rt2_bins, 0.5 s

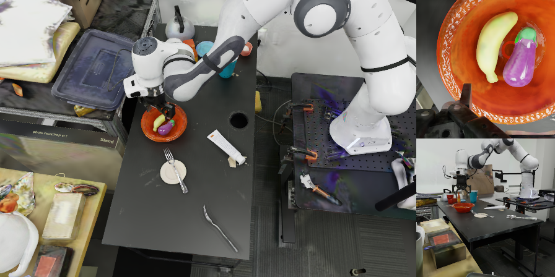R 713 14 107, 4 2 -100, -91 42 -3, 77. Camera 475 586 1064, 4 -45 -89, -100 -8 -1

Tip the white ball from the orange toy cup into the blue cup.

0 65 40 161 142 121 96 0
